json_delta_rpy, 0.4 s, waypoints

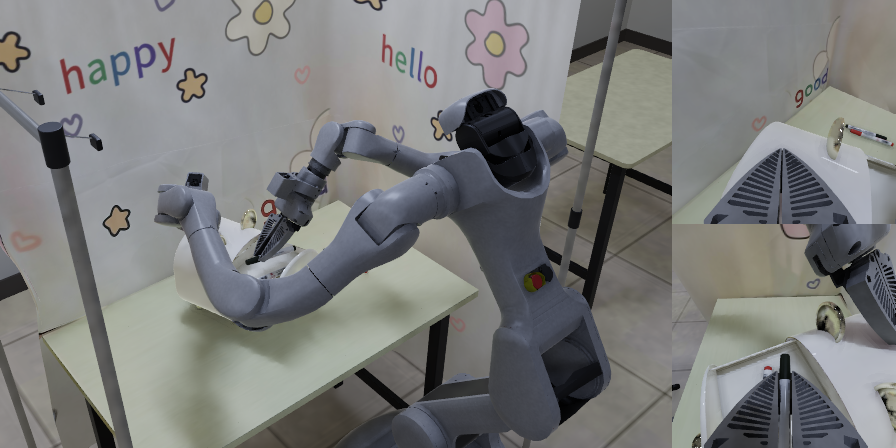R 470 200 220, 7 66 -75, 100 -7 3, 14. L 620 242 251, 52 -55 -66, -73 -69 0, 0. Camera -794 1015 1332, 63 -53 -56, -64 -77 0

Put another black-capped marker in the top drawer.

{"right": {"position": {"x": -1.5, "y": 4.1, "z": -13.5}, "rotation": {"roll": -0.3, "pitch": 1.4, "yaw": 1.8}, "grip": 0.00}, "left": {"rotation": {"roll": -0.1, "pitch": 0.1, "yaw": 0.0}}}
